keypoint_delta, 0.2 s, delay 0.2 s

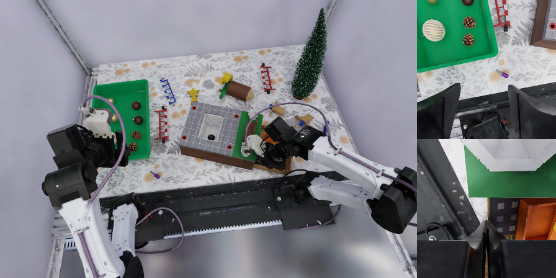R 207 820 307, -36 93 6, 25 4 97, 0. L -290 630 290, 7 66 75, 100 -1 -8, 63. Camera 881, -2 89 46, 100 2 0

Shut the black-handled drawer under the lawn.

R499498503501501508502499508 L500500500505500499496500500
